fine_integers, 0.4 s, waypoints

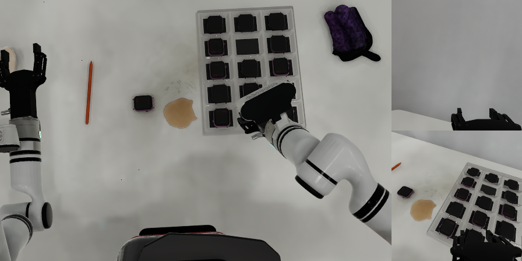R 359 -149 62, 50 17 -85, 39 -92 5, 45. L 484 317 141, 100 7 -1, 7 -98 19, 62. Camera 96 -9 1033, 23 -1 -97, -6 -100 0
35929,-14942,6203,-28970,-6200,-8471,4549,48448,31650,14139,21617,2761,21453,6200

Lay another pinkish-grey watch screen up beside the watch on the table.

34977,-21996,5541,-30126,-338,-8669,4444,48448,31650,14139,21617,2761,21453,6200
